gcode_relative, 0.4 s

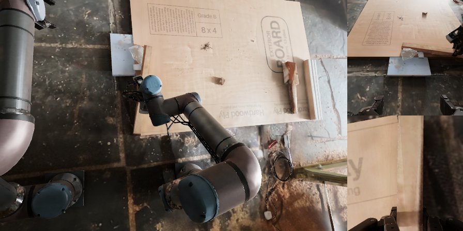R 412 -49 49, 1 0 -100, 14 99 0, 40. L 672 300 312, 3 -61 -79, -100 -5 0, 88. Camera 181 101 1122, 14 -29 -95, -5 -96 28

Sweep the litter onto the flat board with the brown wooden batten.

T1 G91 G1 X3.0 Y10.5 Z-0.5 A0.1 B0.3 C6.8 S0.0
T2 G91 G1 X0.0 Y0.0 Z0.0 A0.0 B0.0 C0.0 S87.6
